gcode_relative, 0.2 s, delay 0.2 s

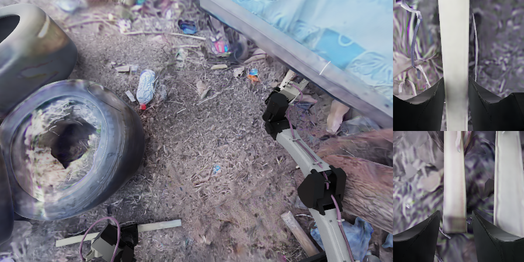R 675 -431 32, 57 -77 -27, -80 -60 3, 40. L 317 444 12, 7 49 -87, 98 -19 -2, 28. Camera 494 36 719, 21 -2 -98, -33 -94 -5

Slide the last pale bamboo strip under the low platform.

T1 G91 G1 X-0.4 Y-0.1 Z-0.6 A0.0 B0.0 C0.0 S39.7
T2 G91 G1 X-0.2 Y-0.3 Z0.0 A0.0 B0.0 C0.0 S0.0
